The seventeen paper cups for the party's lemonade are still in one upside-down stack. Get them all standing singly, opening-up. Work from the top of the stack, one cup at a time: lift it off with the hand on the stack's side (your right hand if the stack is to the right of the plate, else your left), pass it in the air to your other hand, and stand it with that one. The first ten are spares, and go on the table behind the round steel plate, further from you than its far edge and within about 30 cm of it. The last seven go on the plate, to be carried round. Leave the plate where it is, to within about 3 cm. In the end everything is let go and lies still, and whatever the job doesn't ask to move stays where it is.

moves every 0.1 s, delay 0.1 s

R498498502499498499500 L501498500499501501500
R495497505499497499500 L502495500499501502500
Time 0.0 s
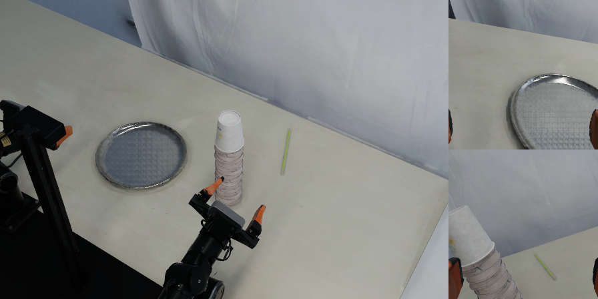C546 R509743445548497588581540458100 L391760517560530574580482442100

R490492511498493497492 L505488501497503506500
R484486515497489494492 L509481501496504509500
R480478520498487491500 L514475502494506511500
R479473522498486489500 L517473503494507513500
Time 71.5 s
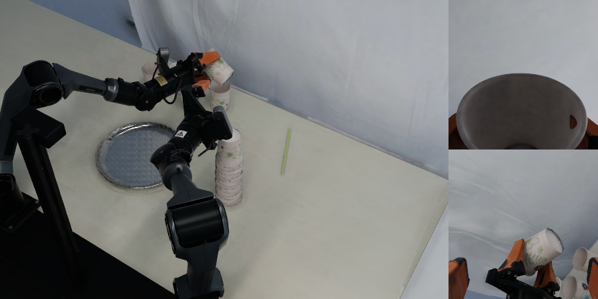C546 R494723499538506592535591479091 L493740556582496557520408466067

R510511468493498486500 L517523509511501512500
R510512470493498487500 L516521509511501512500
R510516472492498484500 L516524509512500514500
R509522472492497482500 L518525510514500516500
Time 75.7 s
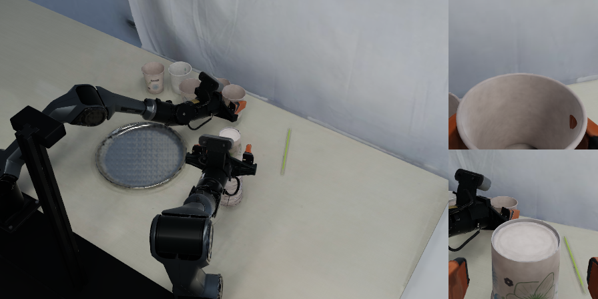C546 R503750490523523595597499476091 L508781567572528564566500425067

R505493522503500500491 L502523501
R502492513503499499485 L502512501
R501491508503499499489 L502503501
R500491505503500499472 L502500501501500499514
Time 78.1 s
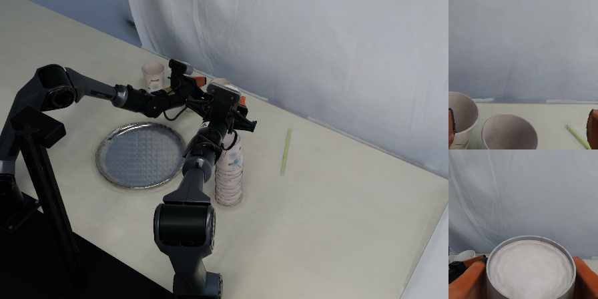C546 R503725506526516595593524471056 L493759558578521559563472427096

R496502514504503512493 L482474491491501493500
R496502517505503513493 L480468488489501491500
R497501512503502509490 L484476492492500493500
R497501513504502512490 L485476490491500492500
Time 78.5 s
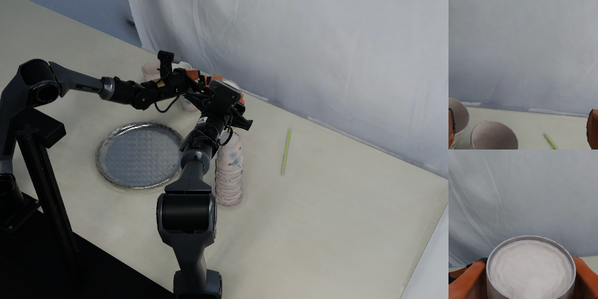C546 R502726510527515595588535469056 L489751556580518557559461430096

R495502517505503514490 L483476487489501491500
R495502517505503514504 L484477486489501491500
R495503520506504516500 L484475483487501488500
R495502523507504518490 L483476480486501486500
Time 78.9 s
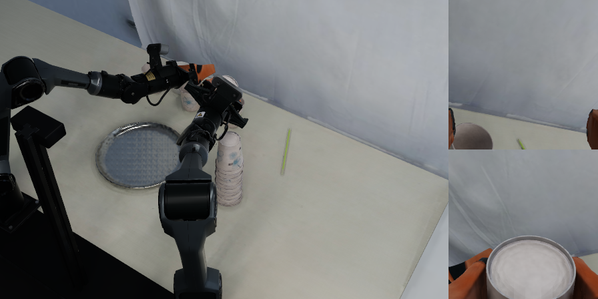C546 R501726516529514595581550468056 L484740552582514555553445435096

R494502525508505521490 L482480477484501484500
R494503526508505521490 L484482476484501483500
R494503524509505522490 L486488476484501483500
R495503522509505522490 L488493477484501482500
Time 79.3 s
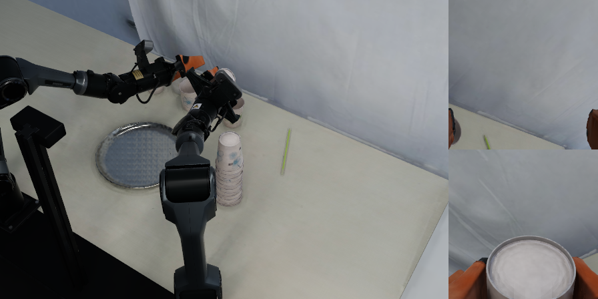C546 R500727523531513594568566468056 L479733546584509554543429445096

R495502518509505522504 L489497479484501482500
R496501516508505521490 L490499481484501482500
R496501514508504521493 L492499483484501482500
R497501512508504521493 L492499486484500482500
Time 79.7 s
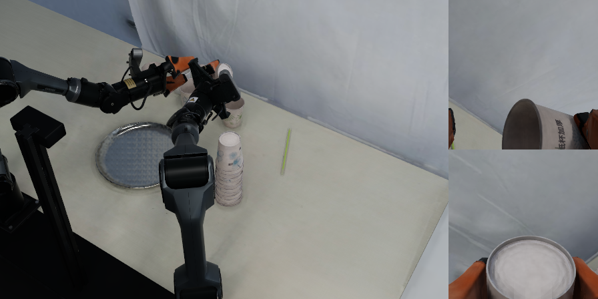C546 R498728531535511593545585472056 L476731538585500552525412460096

R497501508505503515493 L494499491489500487500
R497501506505503515490 L494500493489500487500
R497501506506503516490 L494500493488500486500
R497501505505502513490 L495502494489500489500
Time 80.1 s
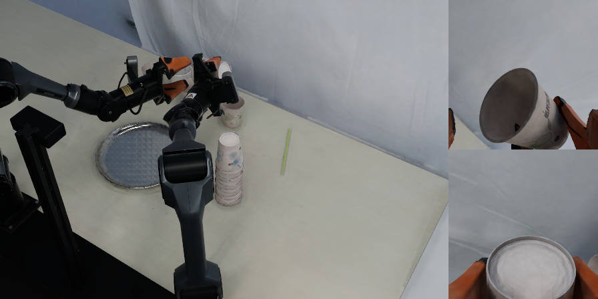C546 R498728534538511592528593477056 L475730535585493552509404472096

R497501505506503514490 L495504495488500488500
R497501506506504516490 L496505495487500487500
R497501506506503516490 L496506494487500487500
R498501505505503514490 L496506494488500489500
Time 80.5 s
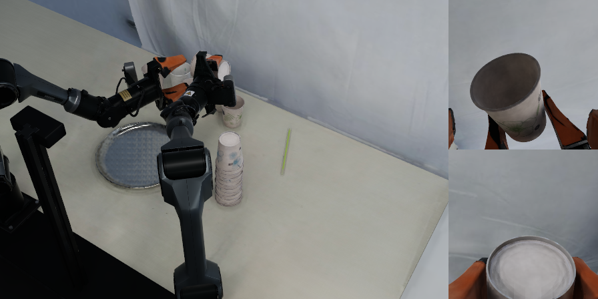C546 R498728535540511591513597482056 L475729533584487553495402482096

R498501503503501509490 L496507497493500494500
R498501502502500505504 L497507499496500498500
R497501501 L497507500
R497501501500499501490 L498508500
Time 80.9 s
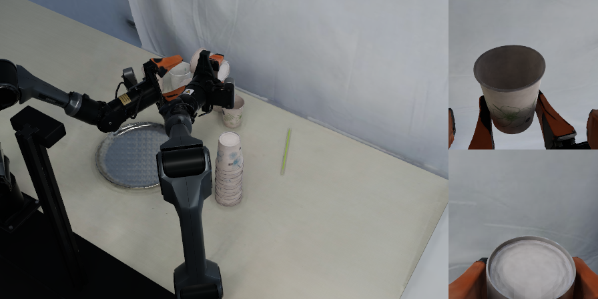C546 R497729536542512590501599486056 L474729531582483554484402492096

R497500501 L498508500
R498500501 L498507500
R498500501 L499505500
R498501501 L499504500
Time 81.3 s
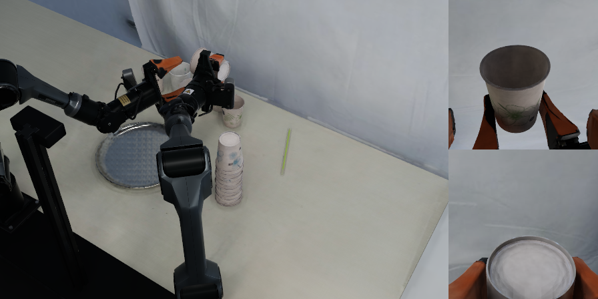C546 R498728536542512590500599487056 L473730531582484554485401493096

R498501501 L500502500
R498501500
hold
hold
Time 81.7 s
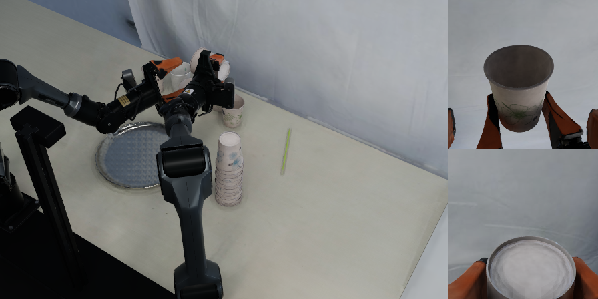C546 R497728536542512590500599487056 L473731531583484554486401493096

hold
hold
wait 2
L506499505
L512498510
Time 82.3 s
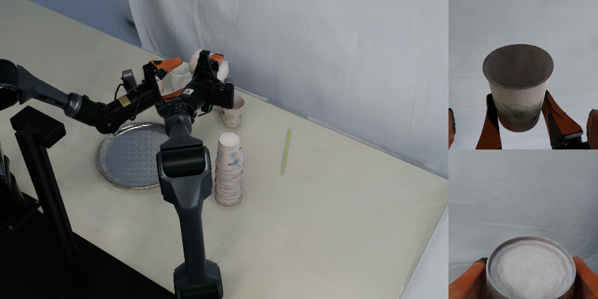C546 R497729537541513590500599486056 L474731531583484554486401493096

R500500500500500500504 L522495518
R500500500500500500490 L530492524
R500500500500500500493 L526492521
R500500500500500500493 L525493519
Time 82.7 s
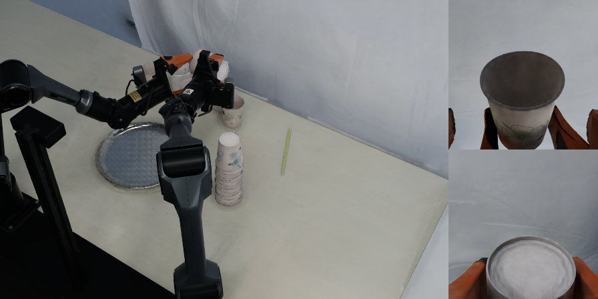C546 R497729537541513590500599486056 L481731536582484555485401494096

R500500500500500500493 L525493518
L521493515501501501486
L516494512502501501486
L508495507502501501472
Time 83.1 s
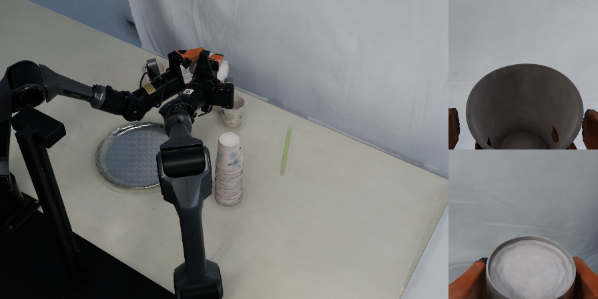C546 R497729537541513590500599486056 L488730541582485555485401494089

L504495504501500501478
L502495502501500500490
L501497502501500501495
L501497502501500501495
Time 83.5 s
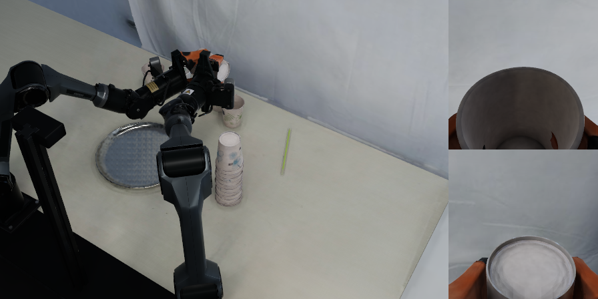C546 R497729537541513590500599486056 L489729542583484554486401494067

L501497502501500501495
R499499500500500500536 L501497502501500501505
R499499499500500499536 L500498503
R498498492499499497524 L495500506502500502500
R499497484499499496505 L490500508503500504500
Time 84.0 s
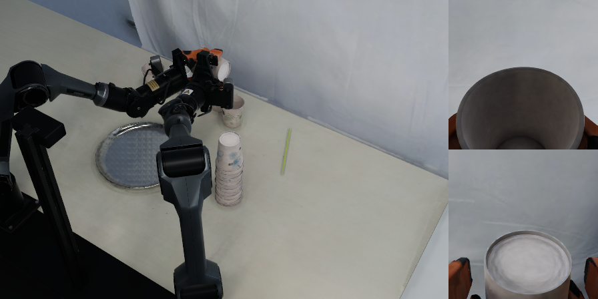C546 R496729536541513590501599486089 L490729543583485554487401493067

R499498471496498491500 L481501516506500509500
R499499462495497487500 L474502521509499513500
R500499464495498487500 L475502520509499512500
R502499463495498487500 L476508521508500512500
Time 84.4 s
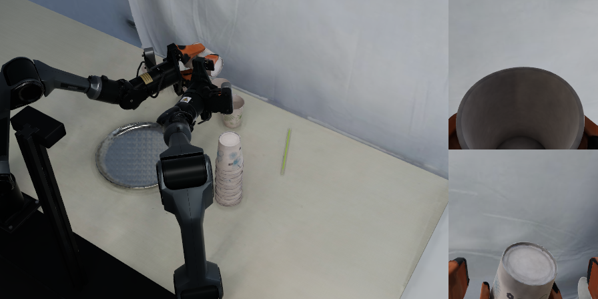C546 R495728527538513591510598482092 L484729549583490554497401487067

R505499460495498486500 L476513523508500512500
R507500457495498486500 L474518527508500513500
R506501469497499490500 L481513518505500509500
R506502469497499490500 L483516516505500509500
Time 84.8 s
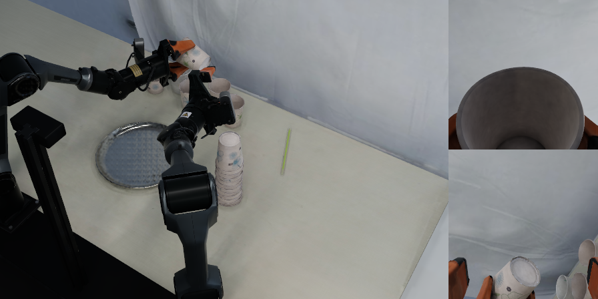C546 R495727514536512592525594478092 L476733559584497555511403477067

R506503464496498489500 L482521517506500510500
R507503458495498486500 L480527520507500512500
R505502470496499490500 L485524516505500509500
R505505470495498489500 L486526516506500510500
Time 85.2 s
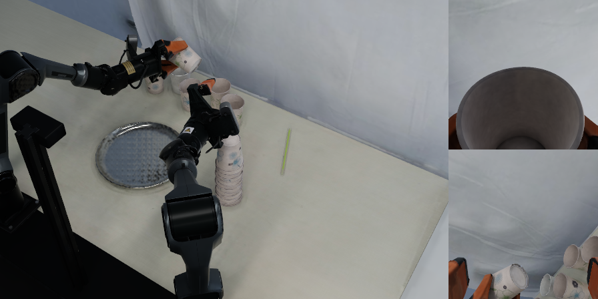C546 R497726503535511593537590475092 L470739566583502555522407471067

R505509465493497488500 L484527517508500512500
R506511465493497488500 L484526517509501512500
R506517466492497485500 L483527518510500515500
R507522466491497483500 L483528519511500517500
